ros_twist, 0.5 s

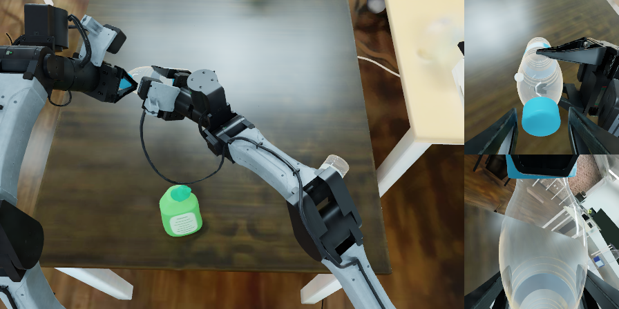R 533 186 182, 59 79 -17, 64 -32 70, 60. L 488 232 244, 48 -45 -75, -50 -85 19, 49. Camera 2 1 883, 45 1 -89, 3 -100 1

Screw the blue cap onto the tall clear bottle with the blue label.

right_twist: {linear: {x: 0.059, y: -0.156, z: -0.018}, angular: {x: 0.05, y: 0.40, z: 0.05}}
right_gripper: {position: 0.050}
left_twist: {linear: {x: 0.073, y: -0.029, z: -0.134}, angular: {x: 0.23, y: 0.15, z: 0.18}}
left_gripper: {position: 0.050}
